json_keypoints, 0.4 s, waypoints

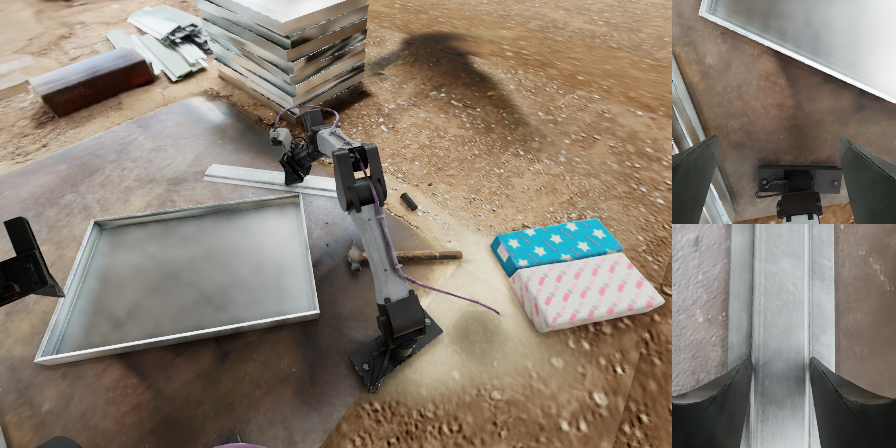R 603 -278 24, 54 58 -61, 73 -68 -1, 43. L 274 271 316, 47 1 -88, 0 -100 -1, 87. Camera -115 9 714, 53 -35 -78, -55 -84 0
{"right": {"points": [538.8, -347.8, 98.1, 580.2, -256.9, 24.5, 626.0, -299.8, 24.1]}, "left": {"points": [217.0, 270.2, 421.6, 273.5, 217.3, 315.4, 273.8, 324.3, 316.2]}}

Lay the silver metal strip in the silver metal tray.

{"right": {"points": [543.9, -338.2, 192.5, 607.6, -262.6, 123.7, 622.1, -276.3, 125.1]}}
